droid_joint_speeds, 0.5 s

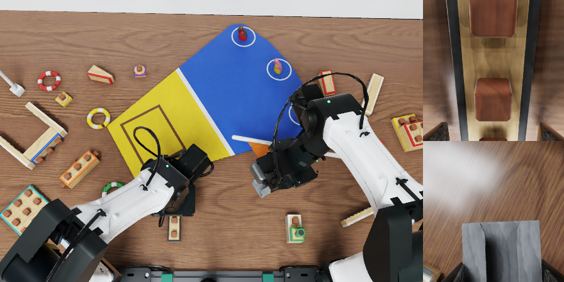R joints 14 95 69 -76 -31 -109, 215 -112 126, -29 44 -85, 87 49 -5, 39. L joints -41 89 43 -44 0 -40, 177 103 19, 0 0 -100, 1 -100 0, 48. Camera 15 40 893, 36 -3 -93, 0 -100 3

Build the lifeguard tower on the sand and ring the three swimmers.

[0.00, 0.00, 0.00, 0.00, 0.00, 0.00, 1.00, 0.11, 0.09, 0.50, -0.54, 0.07, 0.13, 0.51]
